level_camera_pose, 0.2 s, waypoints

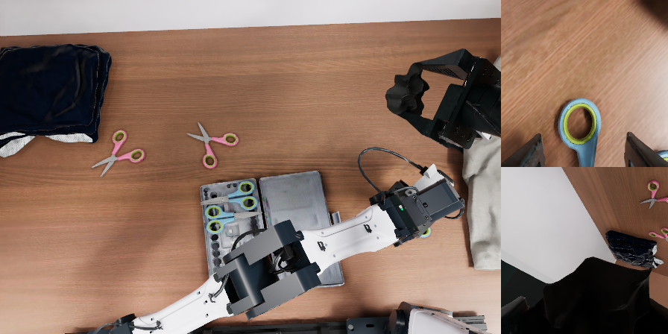R 231 509 306, -54 60 59, -38 46 -81, 68. L 340 860 247, 43 80 42, 72 -2 -70, 49. Camera 896, 0 93 36, 100 0 0
R558627327446560559462546419068 L585715312543580542572498430049

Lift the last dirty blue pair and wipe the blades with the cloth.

R558627327446560559462546419028 L586715313549579537562498421050
